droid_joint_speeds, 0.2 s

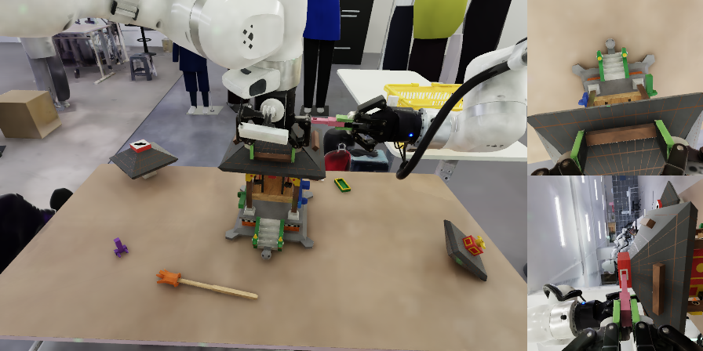R joints -2 -1 2 -132 94 94 -39, 514 -148 301, 10 100 0, 1 0 -100, 13. L joints -64 -1 18 -107 6 112 139, 425 6 257, 12 -2 -99, 10 100 0, 80. Camera -101 18 577, 82 1 -57, 3 -100 2

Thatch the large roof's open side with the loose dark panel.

[0.00, 0.00, 0.00, 0.00, 0.00, 0.00, 0.00, 1.00, 0.01, 0.03, 0.01, 0.05, 0.00, -0.01, 0.01, 0.55]
